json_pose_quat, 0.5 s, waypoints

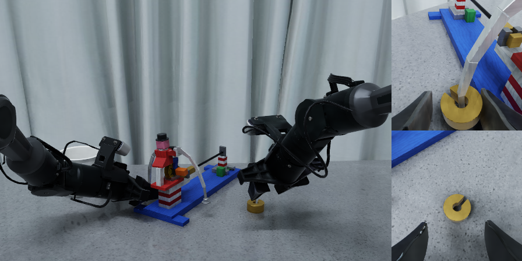R 427 -122 59, 60 23 -77, 35 -94 -1, 51. L 504 103 27, 58 -71 -39, -75 -66 7, 43. Camera -287 31 369, 96 -3 -27, -3 -100 0
{"right": {"position": [0.427, -0.122, 0.059], "rotation": [0.063, -0.926, -0.166, -0.334], "gripper": 0.051}, "left": {"position": [0.504, 0.103, 0.027], "rotation": [0.255, 0.768, -0.327, 0.488], "gripper": 0.043}}

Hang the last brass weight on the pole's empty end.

{"right": {"position": [0.427, -0.123, 0.058], "rotation": [0.062, -0.927, -0.164, -0.331], "gripper": 0.052}, "left": {"position": [0.502, 0.101, 0.033], "rotation": [0.264, 0.762, -0.324, 0.494]}}
